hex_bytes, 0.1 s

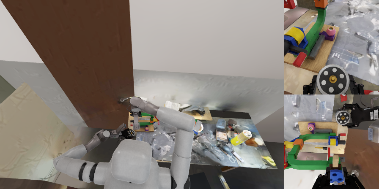R -33 900 544, -2 97 26, -100 -1 -3, 26. L -78 1149 498, 82 50 28, 33 -1 -95, 66. Camera 1193, 2 76 65, 100 -2 0

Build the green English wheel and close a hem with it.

800800800800800800A0E8698037C380080080044A
